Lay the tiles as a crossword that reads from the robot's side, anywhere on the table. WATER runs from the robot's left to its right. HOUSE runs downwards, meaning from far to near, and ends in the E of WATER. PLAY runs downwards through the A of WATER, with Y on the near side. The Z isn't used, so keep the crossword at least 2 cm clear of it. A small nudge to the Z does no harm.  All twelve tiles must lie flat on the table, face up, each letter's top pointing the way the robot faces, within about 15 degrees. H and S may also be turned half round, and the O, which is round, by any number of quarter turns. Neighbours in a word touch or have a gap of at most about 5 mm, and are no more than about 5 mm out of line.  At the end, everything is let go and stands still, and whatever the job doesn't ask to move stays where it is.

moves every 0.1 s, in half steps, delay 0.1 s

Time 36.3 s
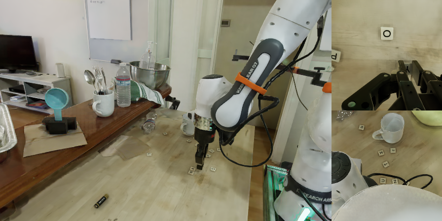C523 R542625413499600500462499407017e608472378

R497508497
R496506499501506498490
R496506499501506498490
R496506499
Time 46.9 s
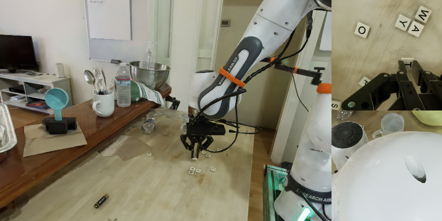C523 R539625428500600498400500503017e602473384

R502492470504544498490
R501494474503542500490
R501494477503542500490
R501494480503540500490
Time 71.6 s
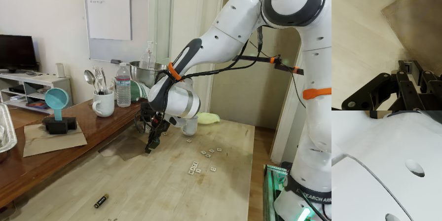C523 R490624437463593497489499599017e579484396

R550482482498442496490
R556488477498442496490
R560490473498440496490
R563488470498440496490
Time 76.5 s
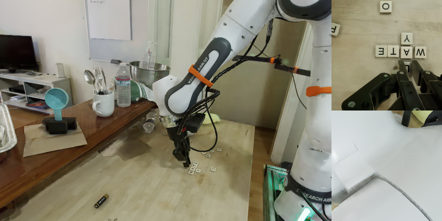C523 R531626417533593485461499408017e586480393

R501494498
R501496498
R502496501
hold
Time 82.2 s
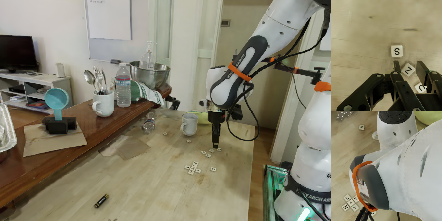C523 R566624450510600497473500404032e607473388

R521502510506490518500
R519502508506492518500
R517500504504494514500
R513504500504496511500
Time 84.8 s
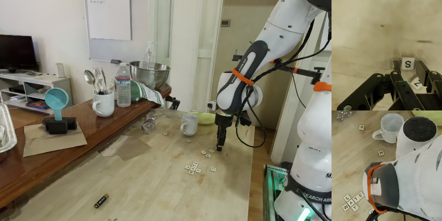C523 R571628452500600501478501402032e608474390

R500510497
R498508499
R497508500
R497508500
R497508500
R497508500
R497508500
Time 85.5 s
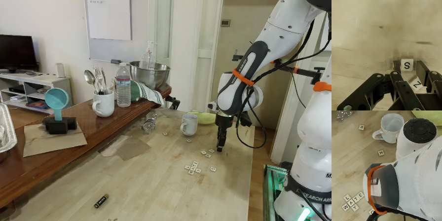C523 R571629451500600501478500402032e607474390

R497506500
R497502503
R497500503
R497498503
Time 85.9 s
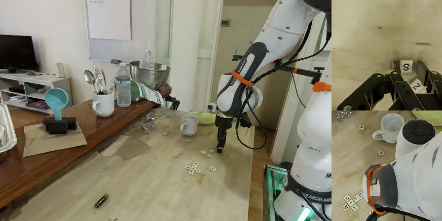C523 R571630451500600500478500402032e607474391

R497498503
R497498503
hold
hold
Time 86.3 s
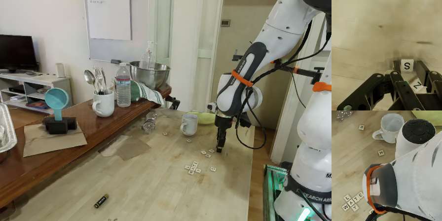C523 R571629451500600501478501402032e607474391

hold
hold
hold
R501500498498498499469
R501500498498498499469
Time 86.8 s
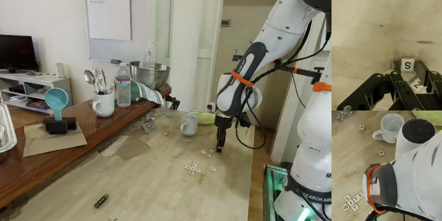C523 R570629451500600501478501402030e607474391

R501500498498498499472
R501500498498498499482
R501500498498498499483
R501500498498498499483
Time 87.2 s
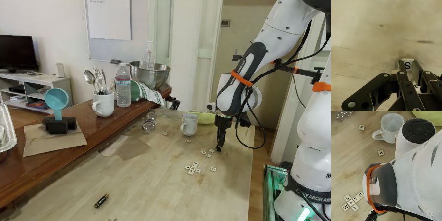C523 R570629451500600501478500402017e606474391

R501478498498500499483
R501458498
R484450488500502500490
R466446476502506501490
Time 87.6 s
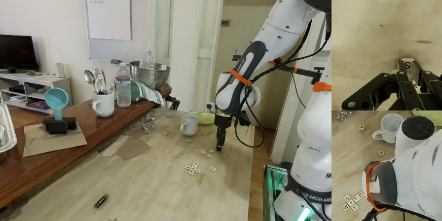C523 R570628451501600499479499402017e607474390

R443458459503508503490
R428472446504512501490
R440482451503512500490
R441490446502512501490
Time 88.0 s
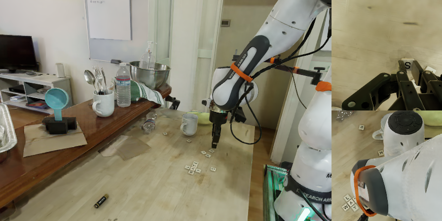C523 R562623447500600499478499402017e609473385

R439492448502514501490
R434492448502516501490
R428492446502518501490
R430492450500518500490
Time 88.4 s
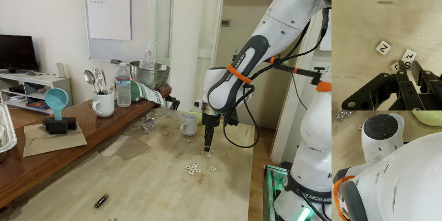C523 R553623440500600500475500403017e607473384

R434494454500518500490
R440498459500518500490
R445500463500518500490
R449504467500516500490
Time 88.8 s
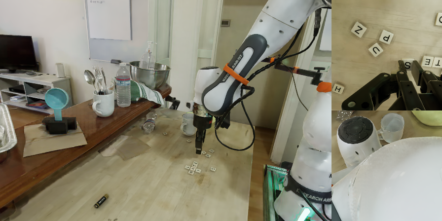C523 R543622433500600500470500405017e605473383

R455506469500516500490
R466508478498514499490
R473510482498514499490
R478510486500514500490
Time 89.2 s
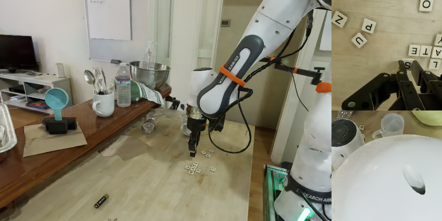C523 R537623429500600500466500406017e602473383

R479510487500514500490
R484508488500512500490
R487510491502510501490
R491514495502508501490
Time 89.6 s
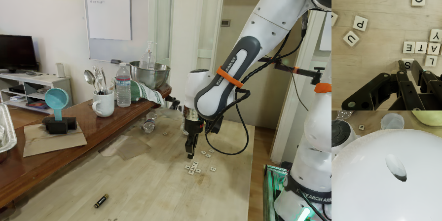C523 R535624427500600499463500407017e600474385

R491518498502508501490
R493520499502506501490
R492516501503506503490
R490510502503506503490
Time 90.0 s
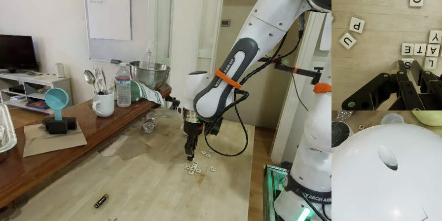C523 R535626427501600498462499407017e599474386

R490506502505506504490
R492502503505506504490
R492502503505506504490
R492502503505506504490
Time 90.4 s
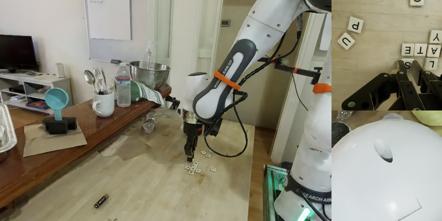C523 R535627427501600498462499407017e598475387

R496502502503504503490
hold
hold
R504500501
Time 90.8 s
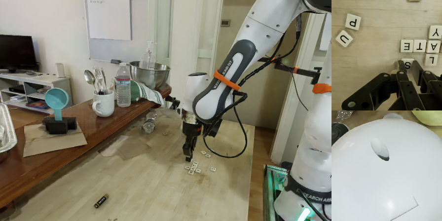C523 R533627427500600499460499408017e597475387

R504500501
R506500500
R506500500
R504500501
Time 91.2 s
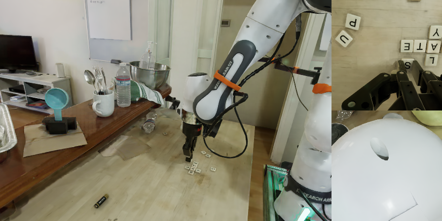C523 R533627427500600499460499408017e597475387

hold
hold
hold
hold
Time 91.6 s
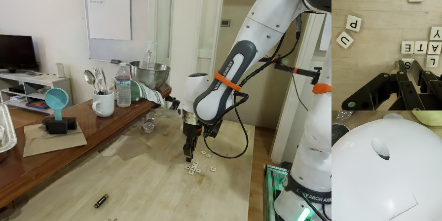C523 R534627427500600499460500408017e597475387

hold
R500504500
R503510500
R503512500
R505514497
R505514497
R505512497
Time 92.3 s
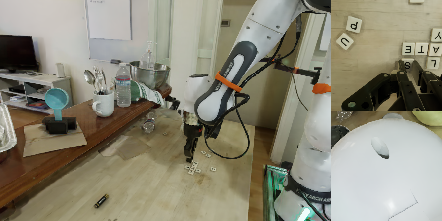C523 R534628427500600500460500408017e597475387

R501510498
R500508500
R500506500
R500506500
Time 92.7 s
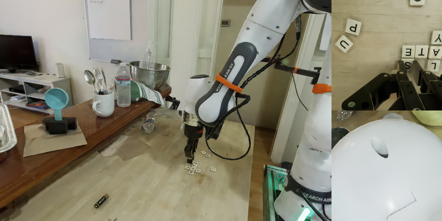C523 R535629427500600500460500408017e597475387

R500506500
R499504502
hold
hold
hold
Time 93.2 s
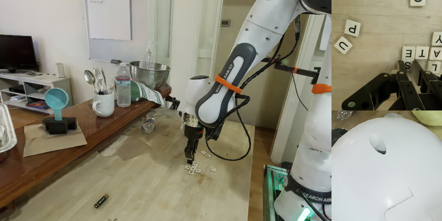C523 R535629426500600500460500408017e596475388

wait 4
R497500500500500500514
R497500500500500500514
R500500500500500500514
R500500500500500500506
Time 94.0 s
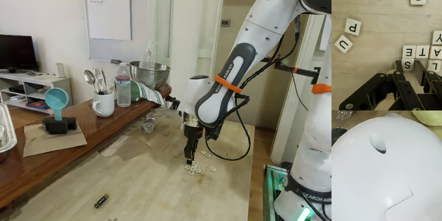C523 R535629427500600500460500408028e596475388

R501480498
R501460498
R518452507501508498500
R535448514500514497500
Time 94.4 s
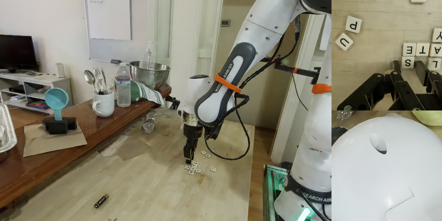C523 R534628427499600500460500408032e597475387

R561458524498518499500
R579470531498522499500
R590480530498522499500
R590486524497522497500
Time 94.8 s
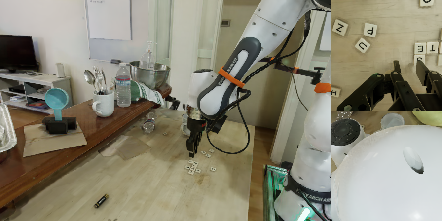C523 R539624433499600501452501412032e602474385

R566486509497516500500
R559490506497514500500
R551494505497514500500
R546494502497512500500
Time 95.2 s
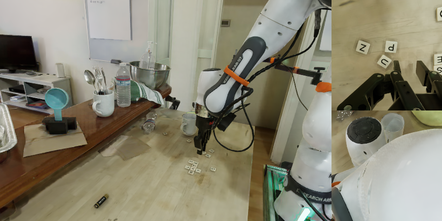C523 R548624437500600501444501417032e605473384

R541498501499514502500
R537498500499514502500
R533498499499514502500
R527498499500512503500
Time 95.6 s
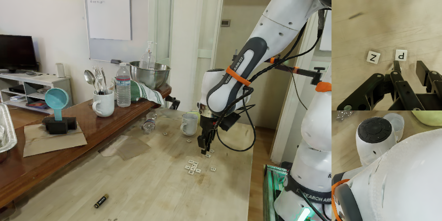C523 R553625439501600500439500420032e606473385

R520502499500508503500
R515506495
R511512494
R509514492
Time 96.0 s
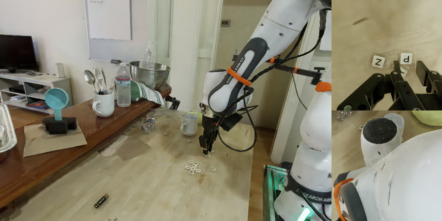C523 R555625440501600500437500422032e606473385

R509514492
R508510494
R508506494
R507502495
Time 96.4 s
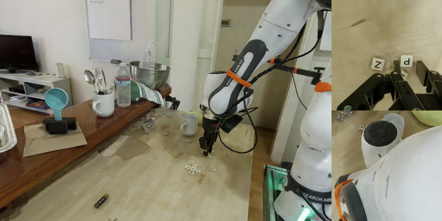C523 R555627439501600500437500422032e605473386

R507500495
R507500495
R507500495
R505500494
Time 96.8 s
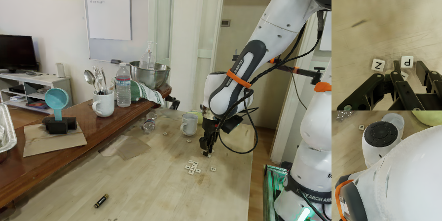C523 R555627439501600500437500423032e605473386

R502498494
R498496496
R497494497
R497494497
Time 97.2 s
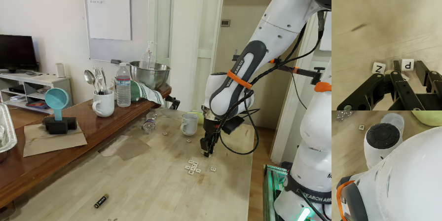C523 R556628439500600500435500424032e605473386

R498494499
R500496497
hold
hold
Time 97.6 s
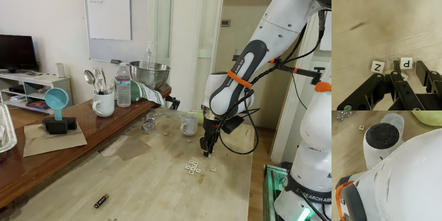C523 R555627439500600500435500424032e605473386

hold
hold
hold
R500506500
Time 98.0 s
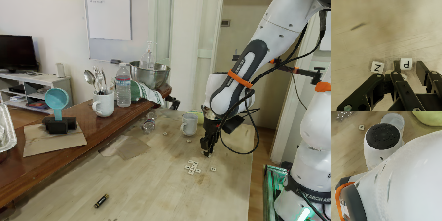C523 R556627439500600500436500423032e605473386

R500512500
R500512500
R500514500
R500516500
R500516500
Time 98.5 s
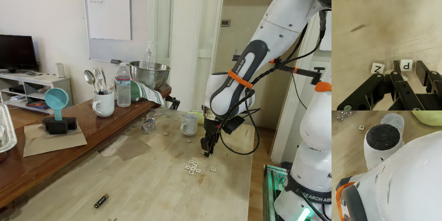C523 R556627438500600500436500423032e605473386

R499514502
R497514503
R496512505
R496512505
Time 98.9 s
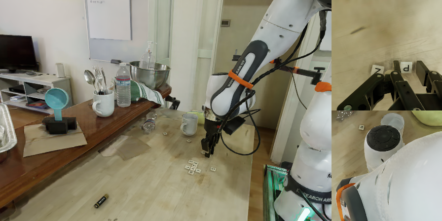C523 R557628438500600500436500423032e605473386

R496512505
R496512505
R497510503
R497506503
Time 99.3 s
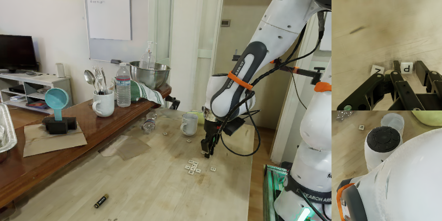C523 R556629438500600500436500423032e605473387

R496500505
R496498505
R500500500
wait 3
R500498500500500500469
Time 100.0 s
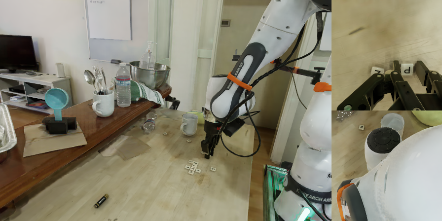C523 R556630438500600500436500423032e604474387

R500496500500500500469
R501498498500500500473
R500498497498500499482
R500498497498500499483
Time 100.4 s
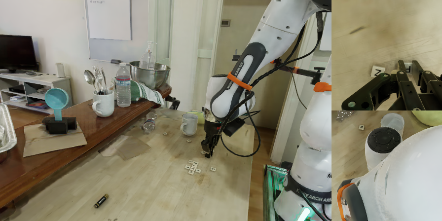C523 R556629438500600500436500423017e604474387

R500498497498500499483
R500478497
R500456497
R483448486498494499490
R467444477500490500490
R443454462500486500490
R430468450500486500490
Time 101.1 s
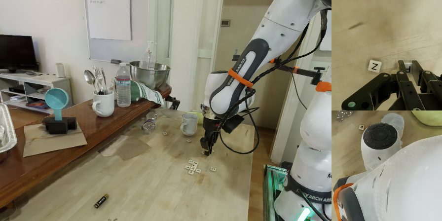C523 R554625437500600500438500421017e606473384

R422478446498486499490
R422484446498488499490
R425488452498490496490
R428492454498490496490
